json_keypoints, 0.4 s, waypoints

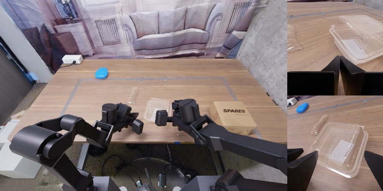R 307 -80 112, 77 34 -54, 21 -93 -30, 75. L 335 70 62, 67 -63 -39, -64 -76 13, 0. Camera -64 31 633, 68 0 -73, -1 -100 -1
{"right": {"points": [215.0, -121.3, 176.1, 297.6, -35.6, 126.0, 317.3, -124.4, 97.4]}, "left": {"points": [254.9, 145.7, 109.5, 328.5, 62.1, 63.6, 341.3, 77.2, 61.0]}}

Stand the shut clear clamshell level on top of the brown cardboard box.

{"right": {"points": [190.2, -146.1, 154.0, 287.4, -61.6, 132.5, 280.1, -134.3, 60.0]}, "left": {"points": [255.2, 146.0, 109.8, 328.3, 62.3, 63.5, 341.3, 77.3, 61.2]}}
